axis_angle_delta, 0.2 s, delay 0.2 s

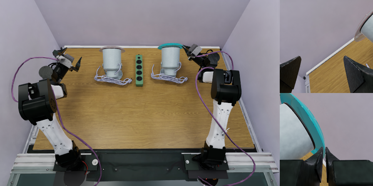R 607 -251 169, 68 71 20, 48 -63 61, 4. L 509 358 209, 87 -44 23, -27 -81 -53, 82. Camera -140 16 854, 53 -1 -85, -1 -100 1

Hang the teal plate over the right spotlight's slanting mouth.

right position: 0.0 0.0 -1.3; rotation: 0.12 0.99 -0.01 0.8; gripper: 0.0
left position: 0.0 0.0 0.0; rotation: 0.33 -0.77 -0.55 0.1; gripper: 8.2
